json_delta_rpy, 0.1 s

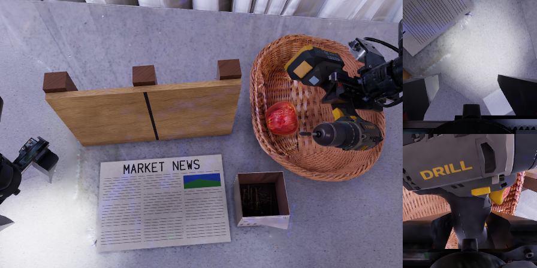R 486 -284 113, 15 43 -89, 3 90 44, 44. L 282 286 140, -7 0 -100, -85 53 6, 83. Camera 143 0 709, 42 -1 -91, -1 -100 1

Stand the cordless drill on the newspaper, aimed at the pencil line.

{"right": {"position": {"x": -9.3, "y": 1.3, "z": 8.3}, "rotation": {"roll": 1.8, "pitch": 3.1, "yaw": -2.8}, "grip": 0.00}, "left": {"grip": 1.00}}
